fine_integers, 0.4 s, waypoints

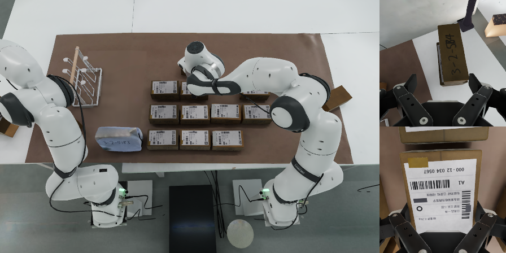R 506 -7 29, 1 0 -100, 100 -5 1, 85. L 409 903 235, -57 16 -81, 37 92 -8, 88. Camera -140 10 1135, 37 1 -93, -1 -100 -1
50647,-740,2943,22726,21636,137,8514,40886,90333,23477,-5103,-24565,-589,8798

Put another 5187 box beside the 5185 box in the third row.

50570,-1010,2786,22703,21656,107,4426,40700,92134,22277,-3697,-24886,-1114,8840
